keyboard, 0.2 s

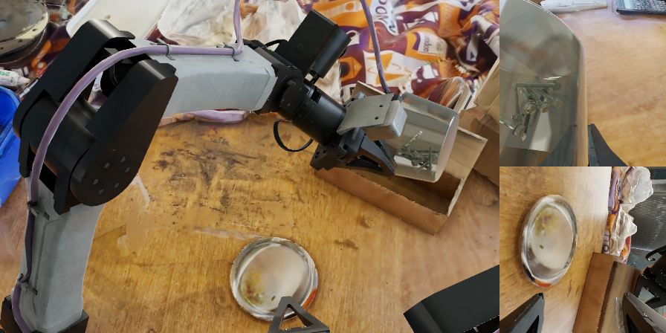R 47 671 198, -13 42 90, -6 -91 41, 54. L 181 635 398, 80 48 -36, -39 -4 -92, 6. Camera 760, 0 85 53, 100 0 0

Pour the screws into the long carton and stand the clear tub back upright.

L> a1 f3 k2 l3 x6
